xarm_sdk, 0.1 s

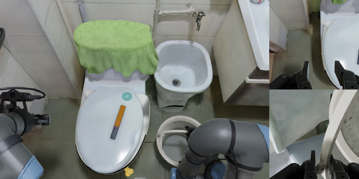R 464 -326 406, 80 28 -53, -56 7 -82, 21. L 370 298 816, 48 3 -88, 1 -100 -3, 45. Camera 113 -49 1523, 47 1 -88, 2 -100 0
right.set_servo_cartesian([464.3, -326.0, 406.4, -122.7, 12.4, -78.6])
right.set_gripper_position(201)
left.set_servo_cartesian([369.5, 298.4, 816.4, -178.1, -28.5, -0.1])
left.set_gripper_position(440)

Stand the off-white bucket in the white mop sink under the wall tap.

right.set_servo_cartesian([465.4, -325.0, 422.9, -121.9, 12.2, -78.2])
right.set_gripper_position(3)
left.set_gripper_position(441)
